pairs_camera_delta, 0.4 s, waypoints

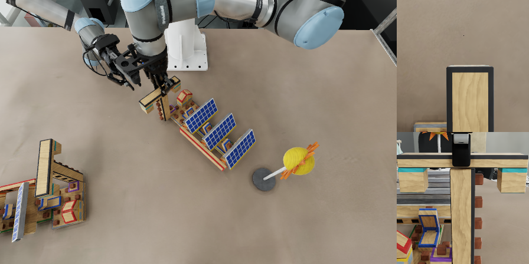R -255 -189 740, 64 77 2, -72 60 -35, 31. L -128 -142 622, -5 43 90, -72 -64 27, 32. Camera 697, 5 -43 -90

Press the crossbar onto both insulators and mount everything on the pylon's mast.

R: position x=+0 y=+0 z=+0 grip=-1 | L: position x=+2 y=+1 z=+5 grip=-31
